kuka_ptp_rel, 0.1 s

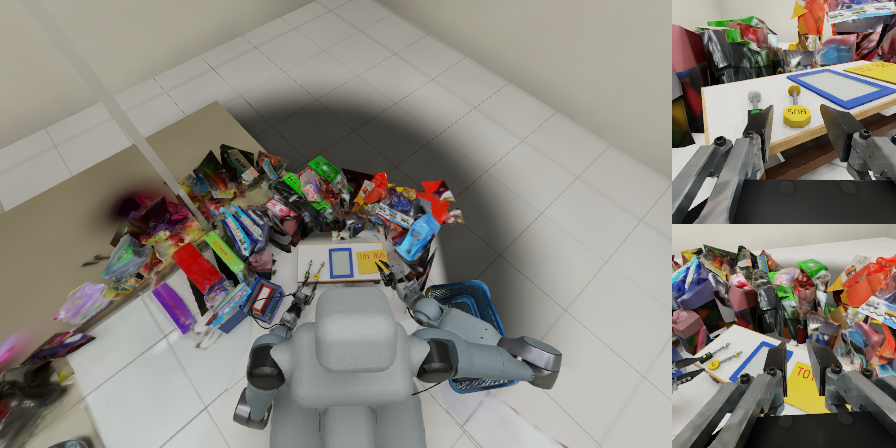R joints -79 17 -5 126 48 6 19, 403 -155 365, 80 47 -37, 50 -86 0, 20. L joints 84 -74 -20 -73 -11 -35 20, 404 138 155, 88 -47 -11, -47 -88 0, 43. Camera -85 35 1647, 47 -1 -88, -3 -100 -1

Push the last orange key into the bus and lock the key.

R: GRIP(20.6)
L: PTP_REL {A1 -0.87, A2 0.48, A3 1.22, A4 1.33, A5 -0.44, A6 -0.90, A7 -0.48}
L: GRIP(43.0)
